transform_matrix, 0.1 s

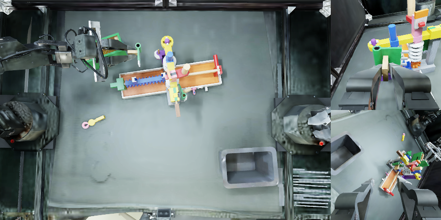R -7 -294 336, -1 68 -73, 57 61 56, 40. L 194 91 170, 13 -94 -31, -98 -7 -18, 7. Camera -5 -7 717, 7 1 -100, 1 -100 0
right matrix: -0.824 0.567 -0.008 -0.007 0.411 0.606 0.681 -0.294 0.391 0.558 -0.732 0.336; gripper: 0.040
left matrix: -0.148 -0.981 0.126 0.194 -0.325 -0.072 -0.943 0.091 0.934 -0.180 -0.308 0.170; gripper: 0.007

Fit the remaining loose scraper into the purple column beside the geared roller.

right matrix: -0.825 0.565 -0.007 -0.007 0.410 0.606 0.681 -0.294 0.389 0.559 -0.732 0.336; gripper: 0.041
left matrix: -0.025 -0.997 0.077 0.203 -0.277 -0.067 -0.958 0.077 0.960 -0.045 -0.275 0.160; gripper: 0.000
